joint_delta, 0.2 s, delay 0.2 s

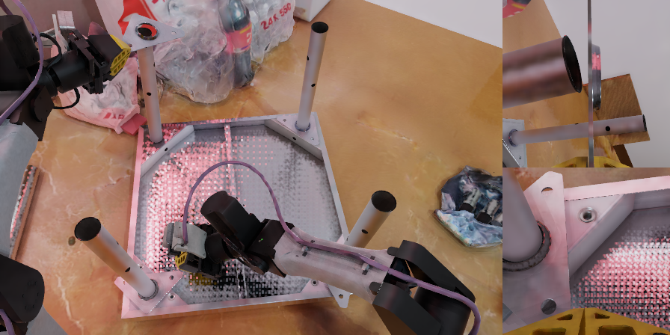R joints 55 108 70 -5 -30 -22, 216 140 122, -4 81 -58, 100 3 -3, 0. L joints 5 104 108 -18 47 -62, 513 228 407, 72 -68 -16, -10 -33 94, 2. Camera -17 -5 831, 54 0 -84, 0 -100 0

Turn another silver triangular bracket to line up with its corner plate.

L511495476537506736498
